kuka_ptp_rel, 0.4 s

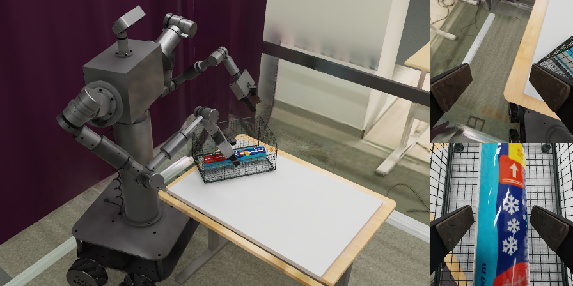R joints 142 -119 -121 -75 9 83 28, 361 138 38, 40 30 -86, 61 -80 0, 78. L joints 93 113 -86 -137 7 94 -12, 373 432 148, 58 -1 -81, 0 -100 1, 78. Camera 857 -1477 1270, -28 78 -56, 94 34 0

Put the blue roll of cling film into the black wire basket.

R: PTP_REL {A1 4.38, A2 -0.52, A3 4.06, A4 -4.02, A5 0.94, A6 7.99, A7 -0.83}
